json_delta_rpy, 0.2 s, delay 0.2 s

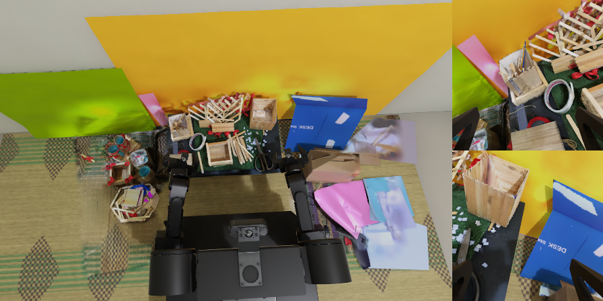R 439 -237 165, 93 -1 -38, 11 -95 29, 99. L 448 225 186, 94 -2 -34, -13 -94 -31, 99. Camera 58 57 1240, 35 -2 -94, -6 -100 0

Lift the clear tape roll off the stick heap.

{"right": {"position": {"x": 5.9, "y": 26.2, "z": 10.1}, "rotation": {"roll": -3.4, "pitch": 6.8, "yaw": 8.0}, "grip": 0.83}, "left": {"position": {"x": 12.7, "y": 0.4, "z": -17.6}, "rotation": {"roll": 4.7, "pitch": 6.8, "yaw": -10.2}, "grip": 0.73}}
